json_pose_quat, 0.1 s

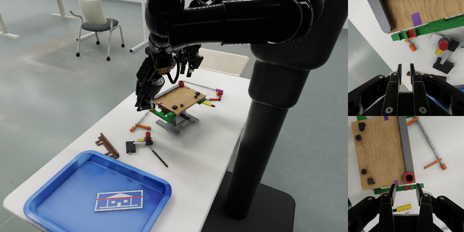R 369 -34 197, 5 29 -95, 93 -36 -7, 41. L 440 209 138, 48 2 -88, -76 51 -40, 19. Camera -76 807 677, 41 -69 -60, -86 -52 1
{"right": {"position": [0.369, -0.034, 0.197], "rotation": [0.110, -0.819, -0.553, -0.103], "gripper": 0.041}, "left": {"position": [0.440, 0.209, 0.138], "rotation": [0.219, -0.480, 0.842, -0.113], "gripper": 0.019}}

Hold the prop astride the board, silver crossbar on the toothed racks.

{"right": {"position": [0.355, -0.092, 0.187], "rotation": [0.122, -0.873, -0.463, -0.088], "gripper": 0.042}, "left": {"position": [0.445, 0.210, 0.116], "rotation": [0.196, -0.575, 0.786, -0.118], "gripper": 0.022}}
